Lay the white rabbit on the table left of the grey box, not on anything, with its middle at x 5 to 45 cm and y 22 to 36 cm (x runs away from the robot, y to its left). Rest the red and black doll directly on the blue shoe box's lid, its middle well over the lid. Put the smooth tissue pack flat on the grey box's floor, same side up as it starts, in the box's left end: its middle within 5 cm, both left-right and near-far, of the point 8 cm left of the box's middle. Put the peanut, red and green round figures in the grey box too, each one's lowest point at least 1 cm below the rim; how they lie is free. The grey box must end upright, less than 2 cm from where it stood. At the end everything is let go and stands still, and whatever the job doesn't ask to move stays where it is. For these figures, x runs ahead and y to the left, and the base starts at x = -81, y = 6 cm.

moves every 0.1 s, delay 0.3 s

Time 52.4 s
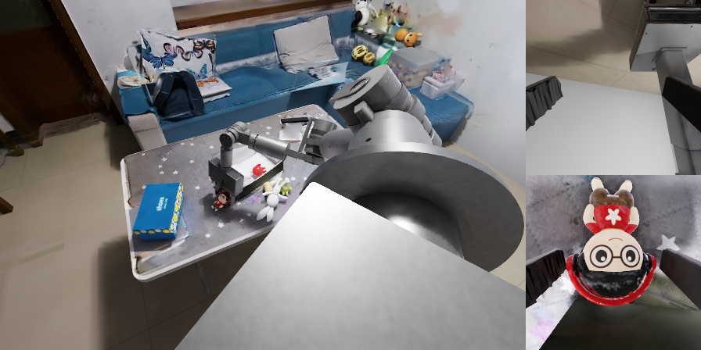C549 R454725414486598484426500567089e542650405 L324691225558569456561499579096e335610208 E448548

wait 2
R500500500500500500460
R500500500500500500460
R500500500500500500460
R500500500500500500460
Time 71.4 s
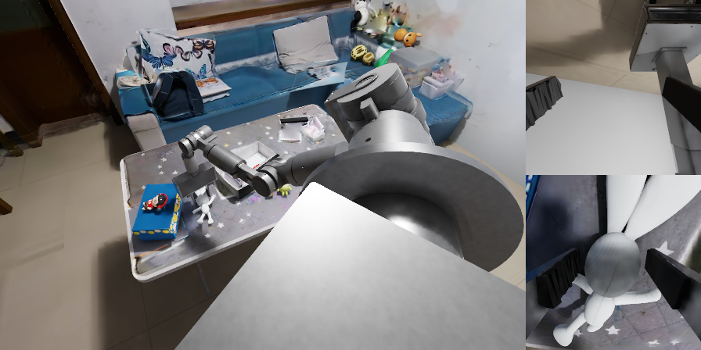C548 R430722413499600500578501562061e501646374 L325690225558569456561499579096e336609208 E447548

R500487500
R500477500
R500467500
R499461501
R499457501
R499458501500500500504
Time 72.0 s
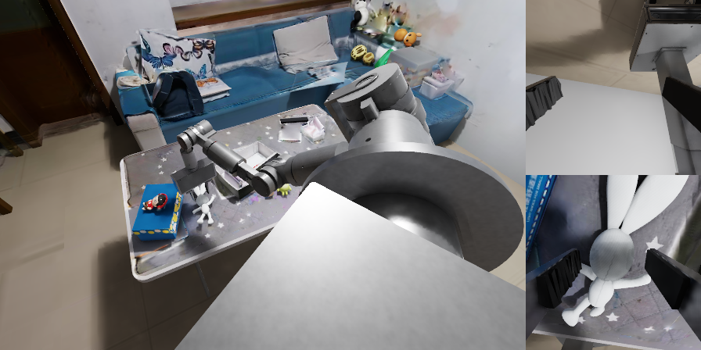C548 R431714413500600500578500562060e501646374 L325690225558569456561499579096e336609208 E447548

R498460501
R498468500
R499475500
R499487500
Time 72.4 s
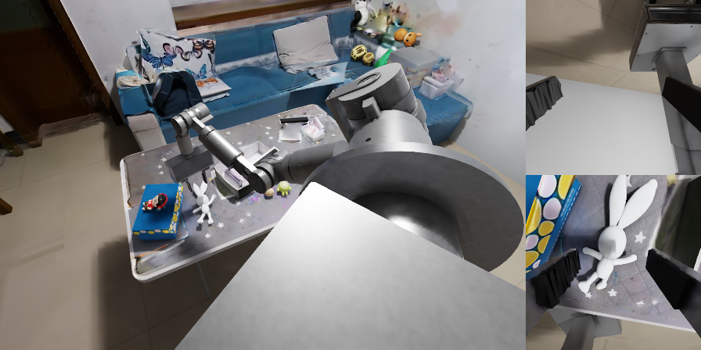C548 R431696413500600499578500562063e498643375 L325690225558569456561499579096e336609208 E447548

R499497501
hold
hold
R505503505501502501500e506504502
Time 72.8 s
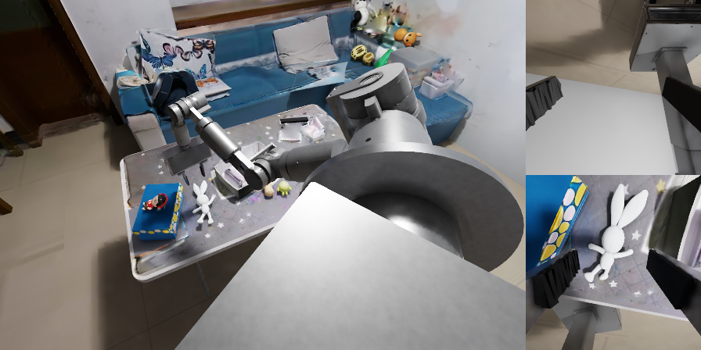C548 R431688413500600500578500562064e496641376 L325690225558569456561499579096e336609208 E447548

R518512518503507502500e523514510
R536522533506512503500e545523520
R555528544508516504500e566529528
R569528547509517504500e585527533
R578523542510515504500e598518536
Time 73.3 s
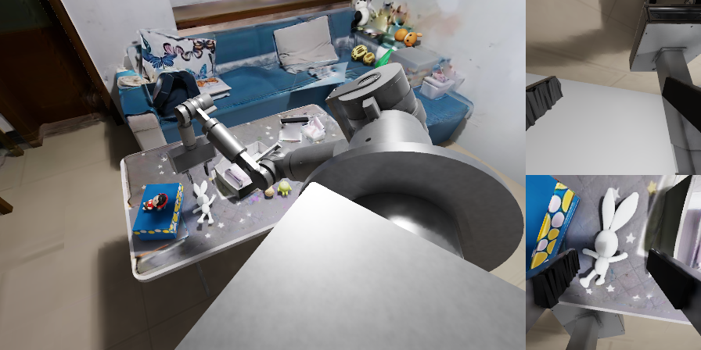C548 R436691418497600503583501556064e504645379 L325690225558569456561499579096e336609208 E448548

R582516530510512503500e607506536
R581511513507508502500e606491535
R577507497504504500500e600477532
R571504485e586467529
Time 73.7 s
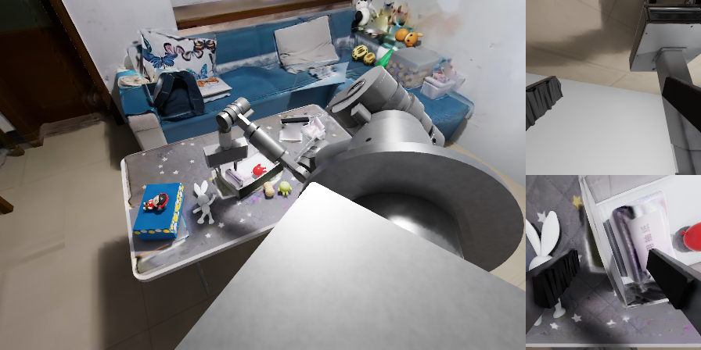C548 R464701435491598517593502536064e539653393 L325690225558569456561499579096e336609208 E448548

R562503479499500497500e569464523
R549502479498500497500e548469517
R530501486499500498500e528479510
R512501495e510492504
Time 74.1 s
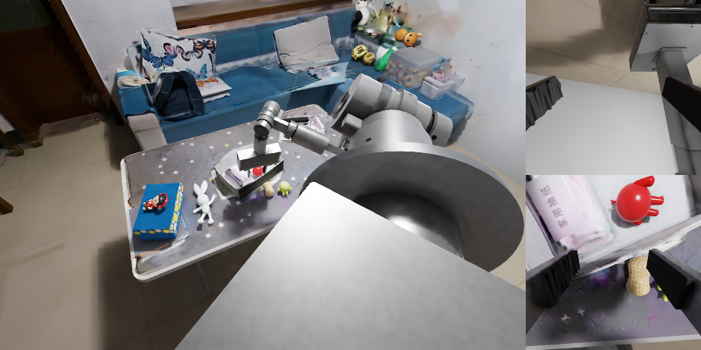C548 R494703432491597522595502530064e577645405 L325690225558569456561500579096e336609208 E448548

R502500500
hold
hold
hold
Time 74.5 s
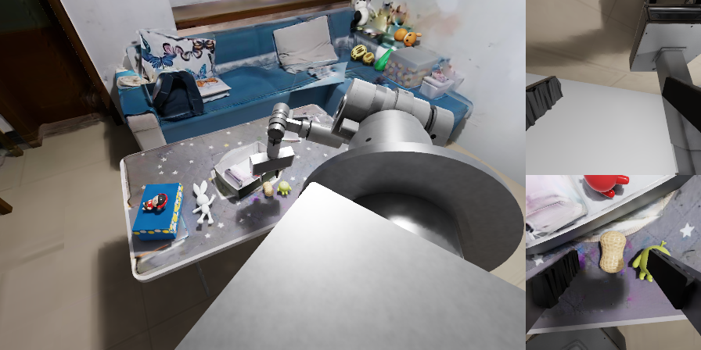C548 R504704427494598520595500530064e589637409 L325690225558569456561500579096e336609208 E448548

R500504500500500500491
R500508500500500500491
R501509500
R501509500499501500500
R500509499
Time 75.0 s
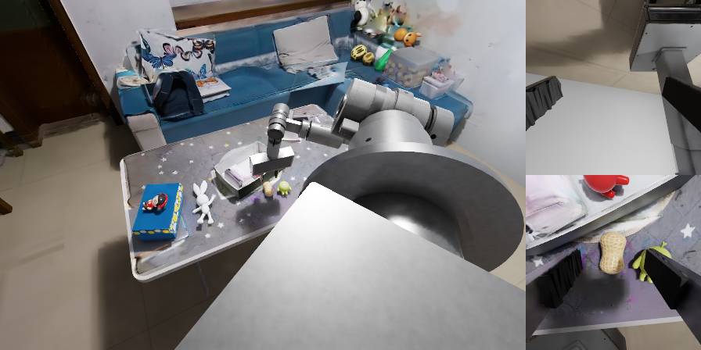C548 R504704427493598521595500530058e589637409 L325690225558569456561500579096e336609208 E448548

R500508499
R500509500500501499500
R500509500
R499508499
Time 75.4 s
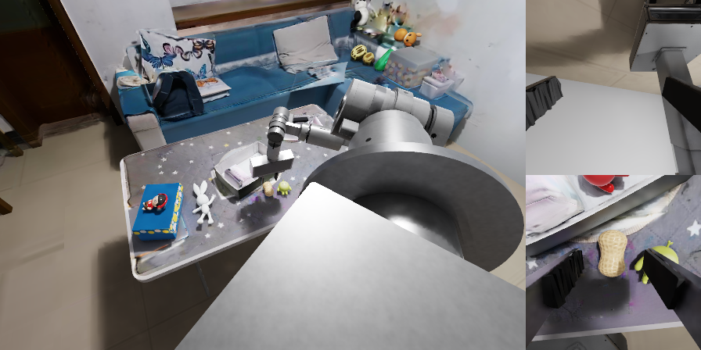C548 R504708427494598520596500529056e589638408 L325690225558569456561500579096e336609208 E448548

R500508500500501500500
R500509500
R500509499
R500509499
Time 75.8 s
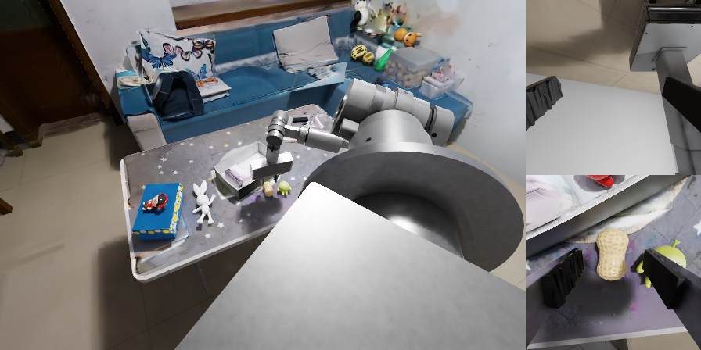C548 R504712427495598520596499528056e589640407 L325690225558569456561500579096e336609208 E448548

R501509500
R501508500500501500500
R500508499
R500507499
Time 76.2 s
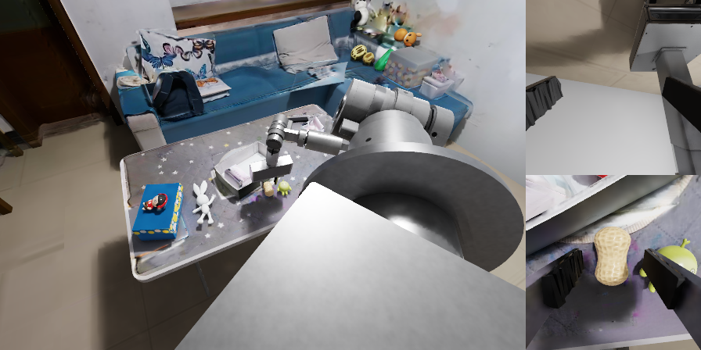C548 R504715427495598520596500528056e588641406 L325690225558569456561500579096e336609208 E448548

R500507500
R500506500
R500505499
R500505500
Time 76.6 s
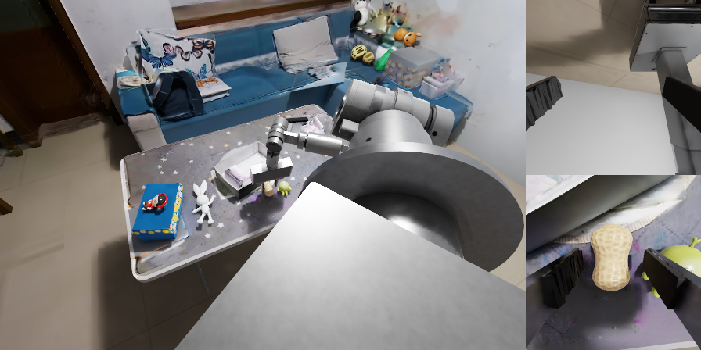C548 R504719427495598520596500527056e588642405 L325690225558569456561500579096e336609208 E448548

R500505500
R500504499
R500504499
R500504500
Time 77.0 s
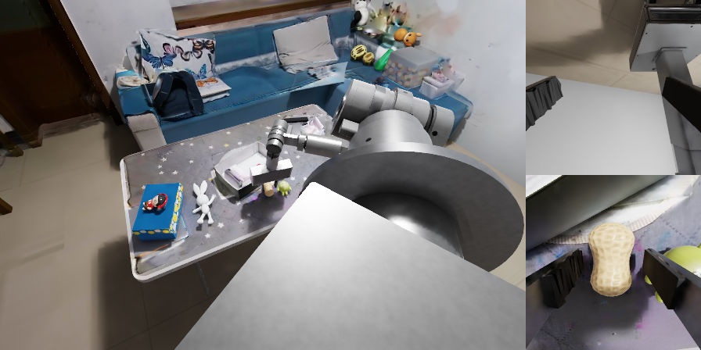C548 R504721427495598520596500527056e588642404 L325690225558569456561500579096e336609208 E448548

R500503500
R500502500
R500502500
R500503499
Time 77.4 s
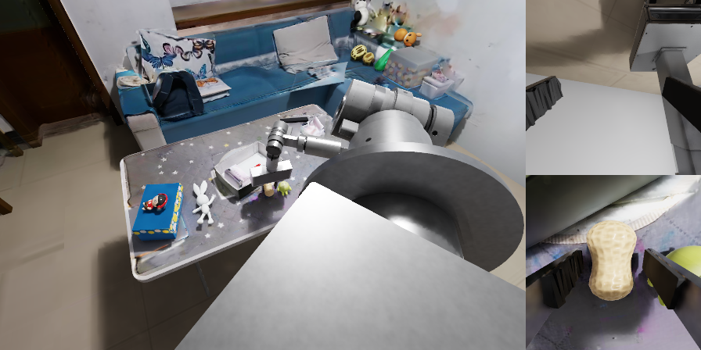C548 R504722427495598520596500527056e588643404 L325690225558569456561500579096e336609208 E448548

R500503499
R500503500
R500502500
R500502500
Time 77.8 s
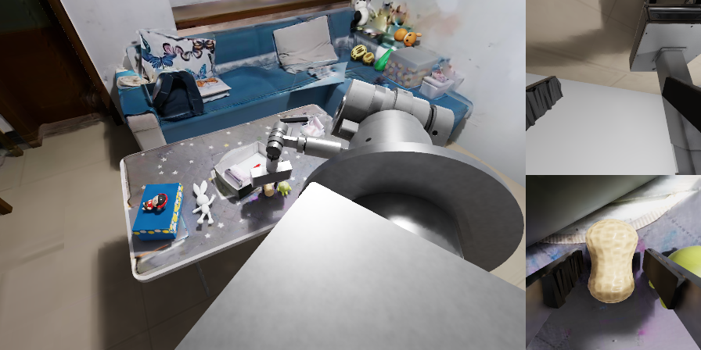C548 R504723427495598520596500527056e588643403 L325690225558569456561500579096e336609208 E448548

R500503500
R501503500
R501502499
R500502499
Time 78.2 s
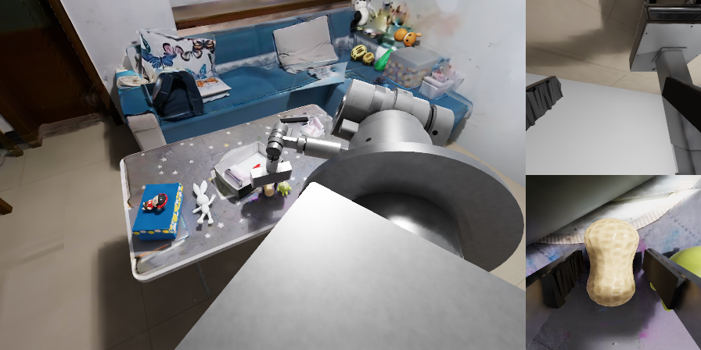C548 R504724427495598520596500527056e588643403 L325690225558569456561500579096e336609208 E448548

hold
hold
hold
hold
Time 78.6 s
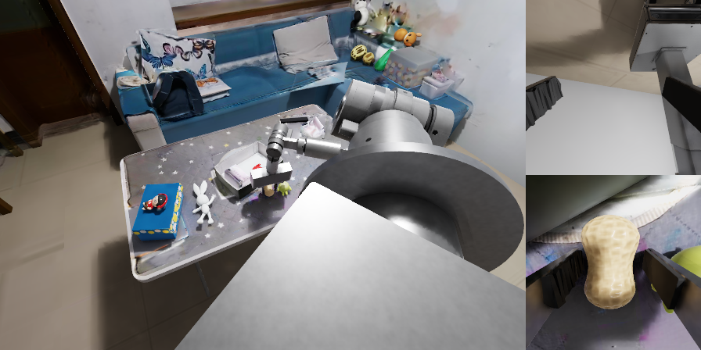C548 R504725427495598520596499527056e588643403 L325690225558569456561500579096e336609208 E448548

R500500500500500500460
R500500500500500500460
R500500500500500500468
R500500500500500500469
R500500500500500500469
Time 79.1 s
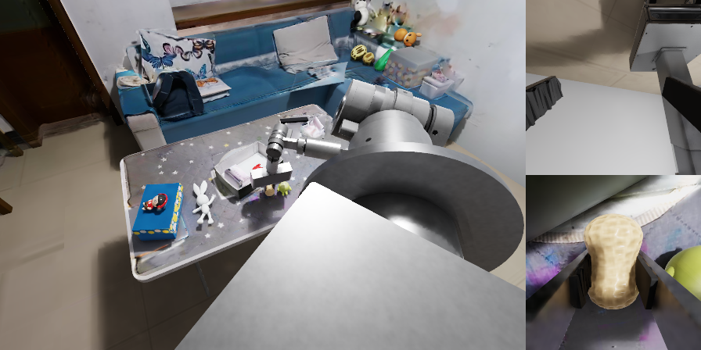C548 R504725427495598520596499527033e588643403 L325690225558569456561500579096e336609208 E448548

hold
R500493500
R500486500
R500475501
R500467501
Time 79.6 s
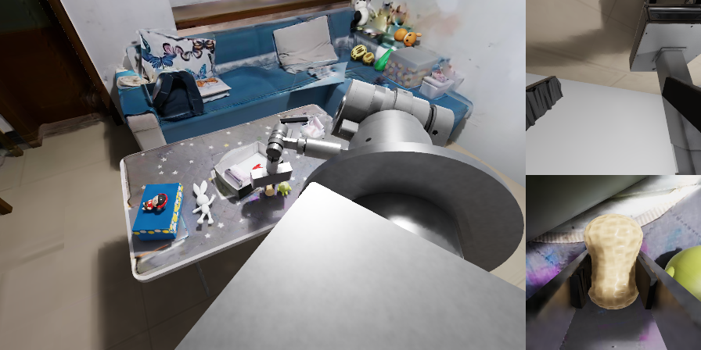C548 R504725427495598520596499527032e588643403 L325690225558569456561500579096e336609208 E448548

R499463502
R499461502
R500467502
R500474502
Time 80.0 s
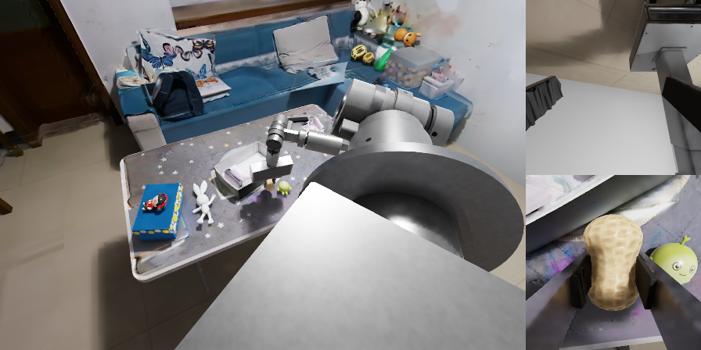C548 R504713427495598520596499527032e588640406 L325690225558569456561500579096e336609208 E448548

R499486501
R499496501
hold
hold
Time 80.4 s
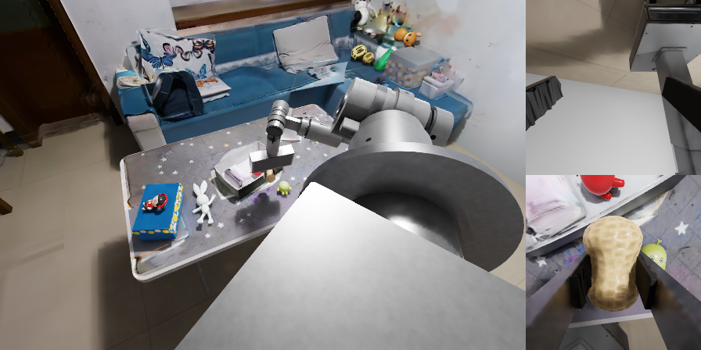C548 R504701427495598520596499527032e588637410 L325690225558569456561500579096e336609208 E448548

R497501506e497501500
R487503522501503501490e487506500
R475506540502505502490e474511499
R468508552501506502490e463514499
R466509556501506502490e454514499
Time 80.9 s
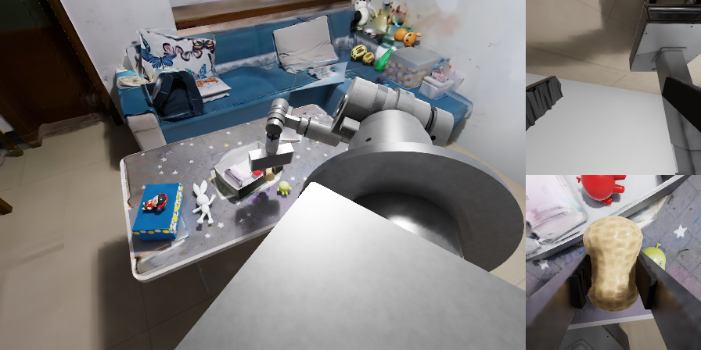C548 R503701430495598521597499526033e585638410 L325690225558569456561500579096e336609208 E448548

R466510553500505501490e450511500
R469510545499504500490e448506501
R473508535498503499490e453502501
R479506523e462499502
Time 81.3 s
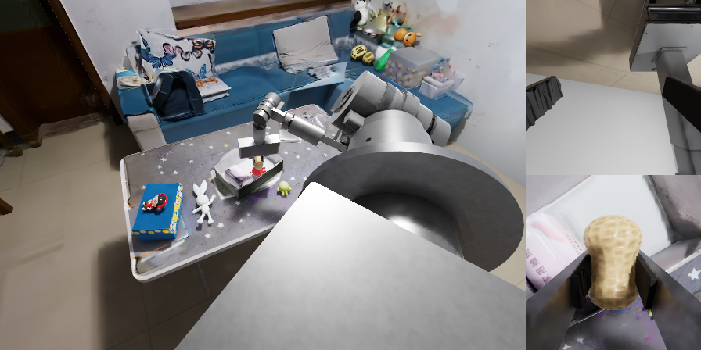C548 R491704452495597523598501518032e570643410 L325690225558569456561499579096e336609208 E448548

R486503513499500500490e477499501
R494502504e490499501
R498500500
hold
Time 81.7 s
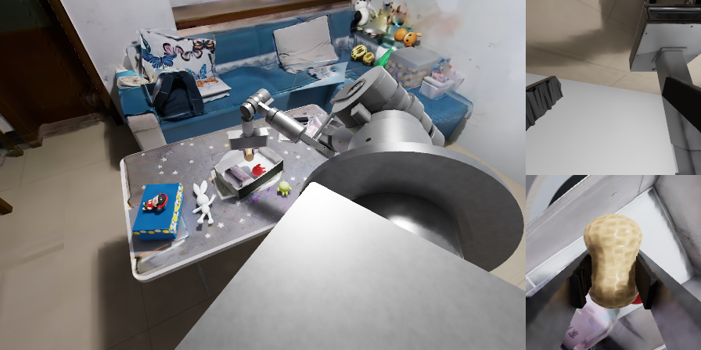C548 R481708466497598521599500514032e553644410 L325690225558569456561499579096e336609208 E448548

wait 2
R500506500
R500512500
R500514500
R500513500
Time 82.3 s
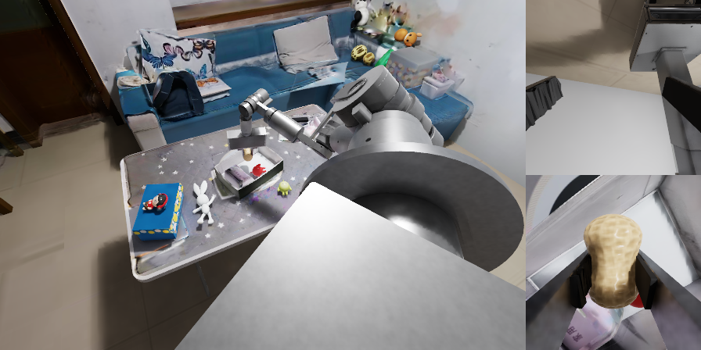C548 R480708466497598521599500515032e551644410 L325690225558569456561499579096e336609208 E448548

R500513499
R500514499499500499490
R500514500
R499513500
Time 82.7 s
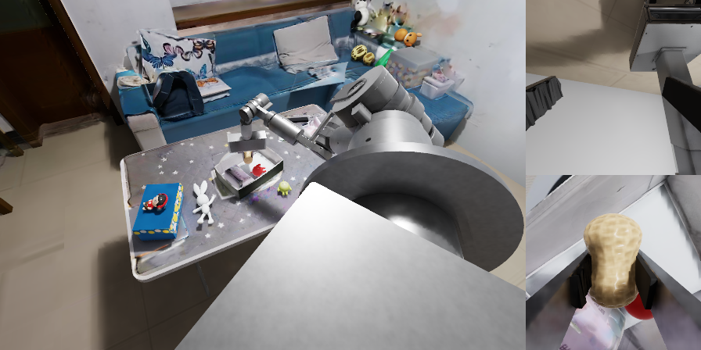C548 R480714467497598521599500514032e551645409 L325690225558569456561499579096e336609208 E448548

R500513499
R500513499
R500510499
R500507499
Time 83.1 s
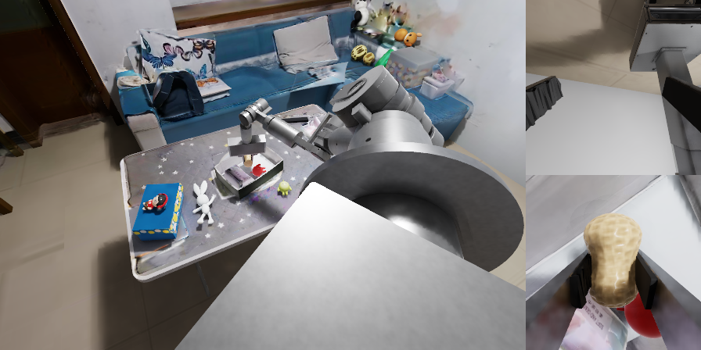C548 R480720467497598520599500514032e550646408 L325690225558569456561499579096e336609208 E448548

R500504500500500500514
R500502500500500500514
R500501500500500500508
R500500500
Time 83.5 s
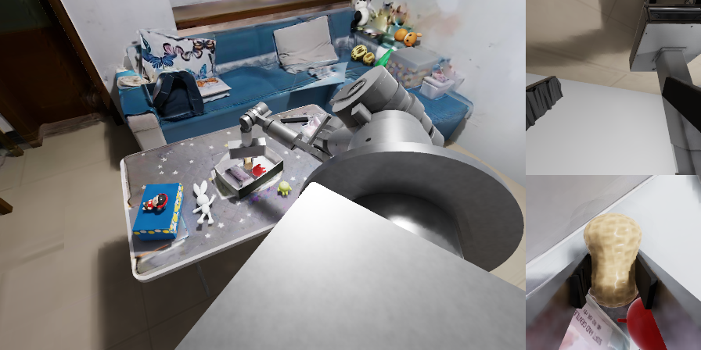C548 R480723467497598520599500514035e549646407 L325690225558569456561499579096e336609208 E448548

hold
hold
hold
R500491500
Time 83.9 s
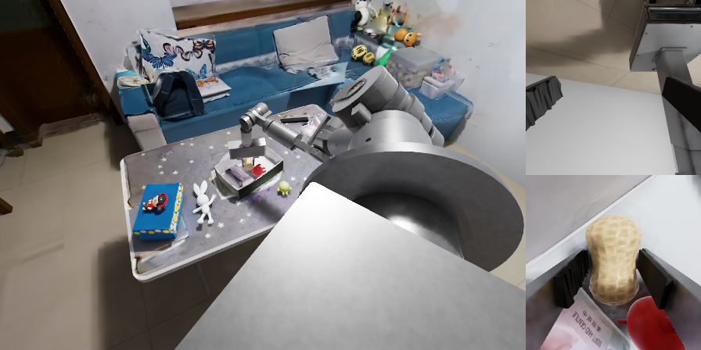C548 R480723467497598520599500514046e549646407 L325690225558569456561499579096e336609208 E448548

R500482500
R500467501
R500456501
R500451502501500500536
R499449502501500500536
R499457502500500501513
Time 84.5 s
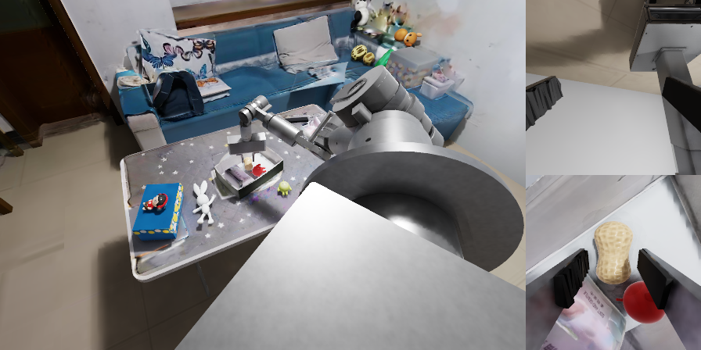C548 R480713466498598520599499514046e550644409 L325690225558569456561499579096e336609208 E448548

R499466502
R500482501
R499495501
hold
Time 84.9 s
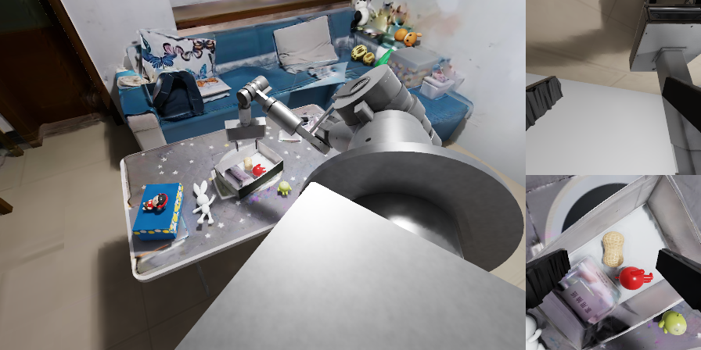C548 R480694466498598520599500514082e550641413 L325690225558569456561499579096e336609208 E448548

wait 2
R504502497e504501499
R513509490499501500500e516504497
R524517480497502500500e530506494
R536521472495502500500e543506492
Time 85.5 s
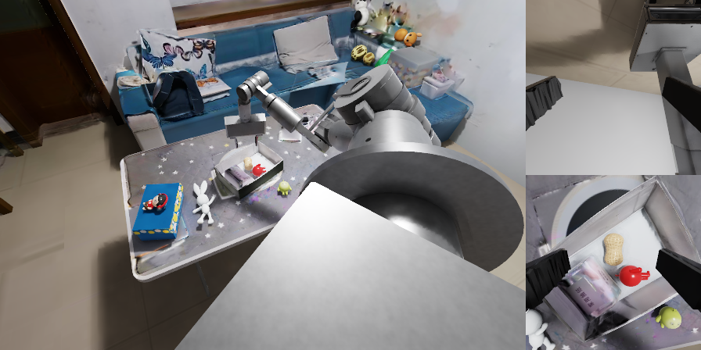C548 R480691466497598520599500515082e551640414 L325690225558569456561499579096e336609208 E448548

R545521466494503500500e554503491
R550518461494503500500e559498490
R552514458494502499500e561492490
R551509457494501498500e557486492
